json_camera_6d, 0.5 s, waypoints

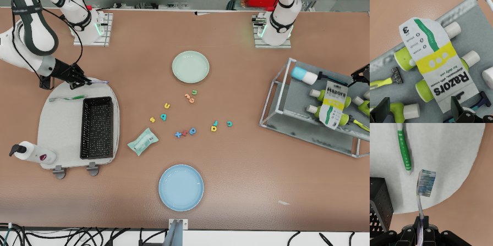R -452 -192 1036, 50 21 84, -15 -94 32, 10. L 647 -104 823, -10 38 92, -60 -76 25, 89. Camera 1035, 1 -33 -95
{"right": {"position": [-0.452, -0.192, 1.036], "rotation": [-0.852, 0.289, 0.437, -0.153, -0.935, 0.319], "gripper": 0.010}, "left": {"position": [0.647, -0.104, 0.823], "rotation": [-0.795, 0.528, -0.297, -0.599, -0.762, 0.249], "gripper": 0.089}}

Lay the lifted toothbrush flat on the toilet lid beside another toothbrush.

{"right": {"position": [-0.508, -0.214, 1.058], "rotation": [-0.842, 0.320, 0.434, -0.189, -0.929, 0.318], "gripper": 0.000}, "left": {"position": [0.728, -0.094, 0.821], "rotation": [-0.757, 0.608, -0.241, -0.653, -0.717, 0.242], "gripper": 0.089}}
